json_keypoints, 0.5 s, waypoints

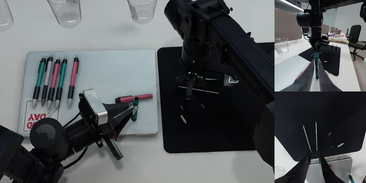R 417 -107 51, -1 -2 -100, -98 22 1, 22. L 324 29 107, 49 -87 2, -87 -49 7, 9. Camera -3 4 849, 44 1 -90, -1 -100 -2
{"right": {"points": [418.7, -105.2, 170.8, 437.8, -111.6, 50.7, 397.0, -102.5, 51.0]}, "left": {"points": [264.6, 133.2, 104.6, 311.1, 21.7, 108.4, 336.7, 36.2, 106.3]}}

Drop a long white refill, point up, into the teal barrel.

{"right": {"points": [416.4, -119.2, 130.0, 435.3, -124.9, 9.8, 393.9, -115.7, 10.3]}, "left": {"points": [264.7, 133.5, 104.9, 315.4, 24.3, 108.3, 332.7, 34.2, 106.9]}}
